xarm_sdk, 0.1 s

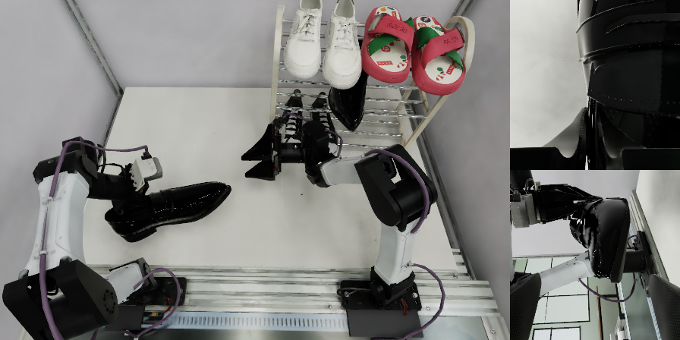R 306 44 175, 3 100 -7, 1 -7 -100, 85. L 201 312 160, 29 -51 -81, -88 -47 -2, 4. Camera -119 15 861, 51 1 -86, 2 -100 -1
right.set_servo_cartesian([305.9, 43.7, 174.6, -93.9, -0.9, -1.4])
right.set_gripper_position(838)
left.set_servo_cartesian([200.9, 311.9, 159.9, -178.3, -36.3, -63.2])
left.set_gripper_position(43)

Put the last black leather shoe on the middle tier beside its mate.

right.set_servo_cartesian([295.3, 52.2, 163.9, -94.5, 0.7, 6.3])
right.set_gripper_position(835)
left.set_servo_cartesian([200.9, 311.9, 159.9, -178.3, -36.4, -63.2])
left.set_gripper_position(4)
